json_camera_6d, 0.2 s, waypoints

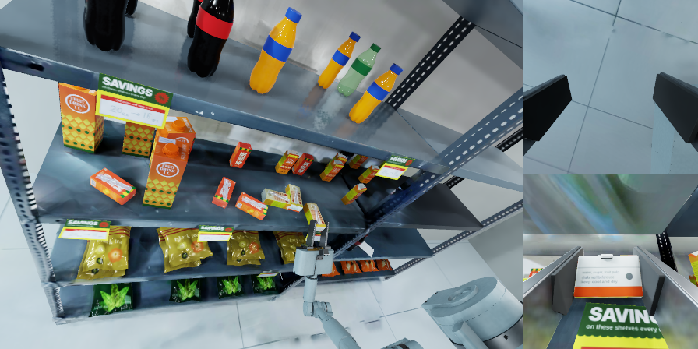R 208 179 900, 14 -99 1, 87 13 47, 48. L -742 709 306, -56 46 69, 73 -12 68, 88. Base. Head -42 52. Camera 614, 43 -65 -62
{"right": {"position": [0.208, 0.179, 0.900], "rotation": [0.468, 0.058, -0.882, 0.872, 0.132, 0.471], "gripper": 0.048}, "left": {"position": [-0.742, 0.709, 0.306], "rotation": [-0.391, -0.881, 0.267, 0.728, -0.118, 0.675], "gripper": 0.088}, "base": [0.000, 0.000, 0.000], "head": [-0.738, 0.907]}

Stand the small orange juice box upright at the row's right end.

{"right": {"position": [0.208, 0.179, 0.900], "rotation": [0.468, 0.057, -0.882, 0.872, 0.131, 0.472], "gripper": 0.044}, "left": {"position": [-0.742, 0.709, 0.306], "rotation": [-0.390, -0.882, 0.266, 0.729, -0.118, 0.675], "gripper": 0.087}, "base": [0.000, 0.000, 0.000], "head": [-0.738, 0.907]}
